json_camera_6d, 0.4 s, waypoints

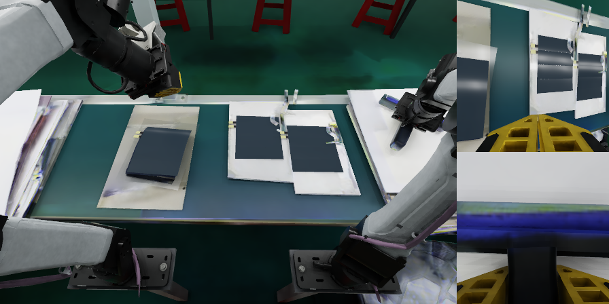R 506 -93 661, 40 7 92, 77 51 -38, 29. L -109 -131 479, 45 15 88, 88 -28 -40, 0. Camera 553, -1 -58 -82
{"right": {"position": [0.506, -0.093, 0.661], "rotation": [0.494, -0.857, -0.147, 0.774, 0.510, -0.375], "gripper": 0.029}, "left": {"position": [-0.109, -0.131, 0.479], "rotation": [-0.188, -0.950, 0.250, 0.876, -0.277, -0.396], "gripper": 0.000}}

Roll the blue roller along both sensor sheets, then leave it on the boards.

{"right": {"position": [0.466, -0.108, 0.618], "rotation": [0.488, -0.873, -0.023, 0.813, 0.463, -0.352], "gripper": 0.000}, "left": {"position": [-0.109, -0.131, 0.479], "rotation": [-0.189, -0.950, 0.251, 0.875, -0.278, -0.396], "gripper": 0.000}}
